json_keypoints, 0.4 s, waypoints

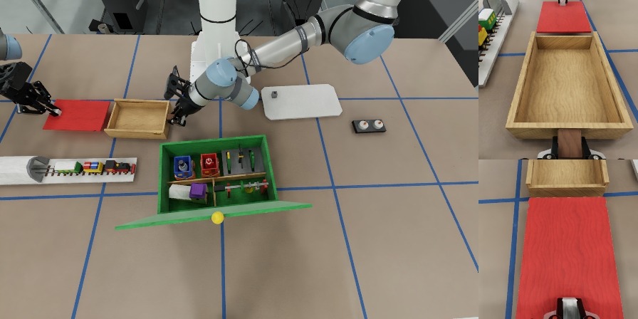R 292 -604 54, 2 34 -94, 100 -7 0, 19. L 321 -185 37, -5 -64 -76, -100 7 0, 27. Camera 804 7 707, -41 7 -91, 6 100 5
{"right": {"points": [289.4, -644.9, 167.0, 273.0, -602.2, 54.4, 311.4, -605.1, 54.3]}, "left": {"points": [327.2, -107.5, 128.3, 297.7, -182.8, 36.6, 344.8, -186.3, 36.5]}}

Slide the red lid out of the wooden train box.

{"right": {"points": [289.2, -645.7, 153.8, 282.0, -603.7, 41.1, 302.0, -605.1, 41.1]}, "left": {"points": [326.9, -107.5, 128.4, 311.2, -183.8, 36.5, 331.2, -185.2, 36.4]}}
